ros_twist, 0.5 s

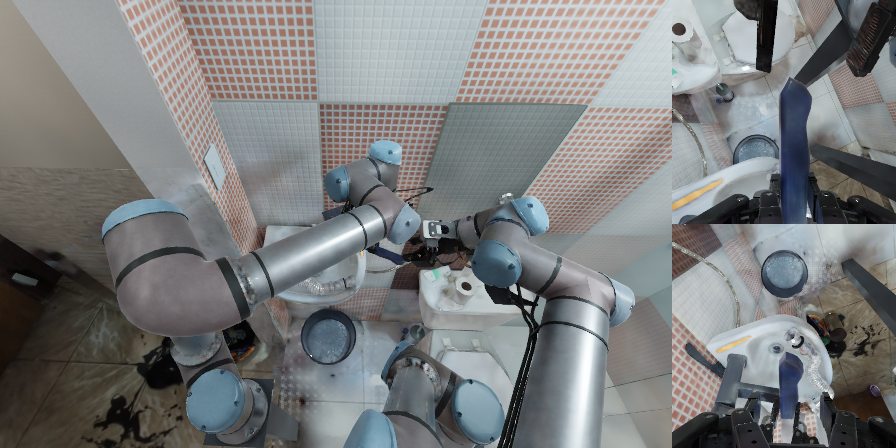R 359 -171 299, 26 56 -79, -90 43 1, 56. L 402 -79 247, -19 0 -98, -89 41 17, 26. Camera -78 17 940, 63 2 -78, 3 -100 0

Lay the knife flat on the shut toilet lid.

right_twist: {linear: {x: 0.002, y: 0.002, z: -0.005}, angular: {x: 0.00, y: 0.00, z: 0.00}}
right_gripper: {position: 0.056}
left_twist: {linear: {x: 0.000, y: -0.001, z: 0.001}, angular: {x: 0.00, y: 0.00, z: 0.00}}
left_gripper: {position: 0.000}
